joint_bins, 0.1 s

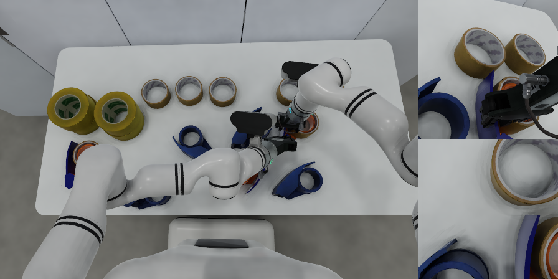R joints 65 95 -139 -44 -102 -71 220, 395 -183 55, -1 0 -100, -15 -99 0, 16. L joints -62 -118 145 78 -21 -46 -91, 344 -170 115, 40 -55 -73, -26 -84 48, 0. Camera 159 17 849, 24 4 -97, 1 -100 -4

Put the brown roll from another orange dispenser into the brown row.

119 112 127 91 122 130 144 68 128 128 128 128 128 128 128 0
